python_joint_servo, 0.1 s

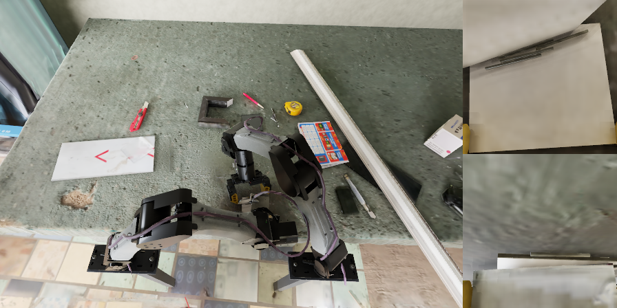R joints 40 134 100 -90 -13 21, 211 -83 25, -56 -18 -81, 27 -96 3, 90. L joints -83 125 86 -44 -35 -78, 143 -101 13, 58 -3 -82, -6 -100 0, 90. Camera -125 -12 835, 53 0 -84, 3 -100 2
right.servo_j([0.703, 2.332, 1.747, -1.575, -0.222, 0.374])
right.gripper.move(0.090)
left.servo_j([-1.455, 2.181, 1.497, -0.763, -0.608, -1.356])
left.gripper.move(0.090)

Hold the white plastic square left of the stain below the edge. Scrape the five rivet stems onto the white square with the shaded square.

right.servo_j([0.622, 2.296, 1.740, -1.583, -0.265, 0.443])
right.gripper.move(0.075)
left.servo_j([-1.454, 2.185, 1.494, -0.764, -0.592, -1.354])
left.gripper.move(0.076)
